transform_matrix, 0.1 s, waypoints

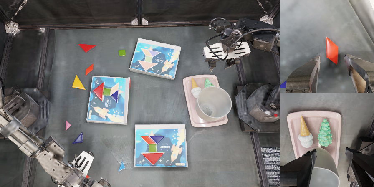R 127 -281 143, -2 -2 -100, 9 -100 2, 45. L -231 234 27, 1 1 -100, -84 54 0, 40. Camera -279 25 918, 37 -1 -93, -3 -100 0
right matrix: 0.996 0.087 -0.022 0.127 0.087 -0.996 -0.019 -0.281 -0.024 0.017 -1.000 0.143; gripper: 0.045
left matrix: -0.540 -0.842 0.009 -0.231 -0.842 0.540 0.015 0.234 -0.018 0.000 -1.000 0.027; gripper: 0.040

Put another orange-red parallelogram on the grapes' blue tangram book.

right matrix: 0.996 0.089 -0.029 0.126 0.088 -0.996 -0.021 -0.282 -0.031 0.019 -0.999 0.143
left matrix: -0.548 -0.837 0.003 -0.232 -0.836 0.548 0.017 0.234 -0.016 0.006 -1.000 0.017; gripper: 0.041
